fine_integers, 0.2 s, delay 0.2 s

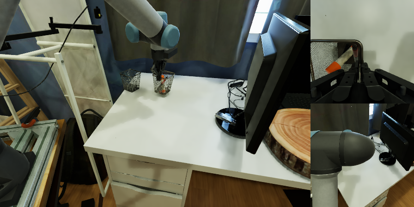R 557 427 125, 4 4 -100, -75 -66 -6, 3. Camera 320 -319 480, 23 80 -56, 96 -28 1
55661,42717,12523,-28059,12773,-305,286

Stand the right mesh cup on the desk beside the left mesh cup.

46386,40002,13122,-28985,10201,-341,0
